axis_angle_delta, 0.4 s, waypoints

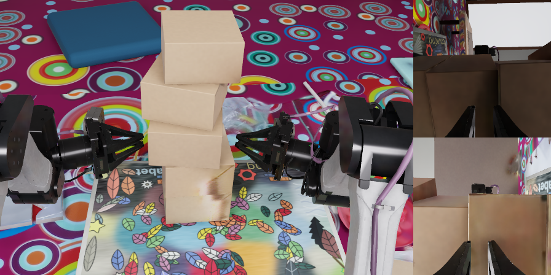R 452 -143 137, 37 93 0, 1 -1 -100, 13. L 459 61 133, 28 -96 0, -2 0 100, 13. Camera -249 5 714, 77 -9 -63, -7 -100 5

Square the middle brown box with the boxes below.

right position: -0.9 0.9 4.8; rotation: 0.21 0.42 0.88 1.9; gripper: 1.2
left position: -0.1 0.7 4.9; rotation: 0.00 0.39 -0.92 5.9; gripper: 1.3
